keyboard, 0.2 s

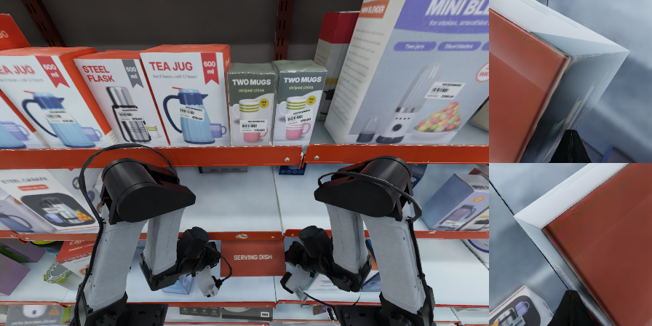R 142 648 273, -44 77 45, -77 -59 25, 0. L -96 648 273, 46 77 45, -79 58 -19, 0. Camera 883, 0 64 77, 100 1 0

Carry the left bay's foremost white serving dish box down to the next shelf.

R> d3 f25 w2 i1 e1 l3 L> f24 w2 i1 q1 j2
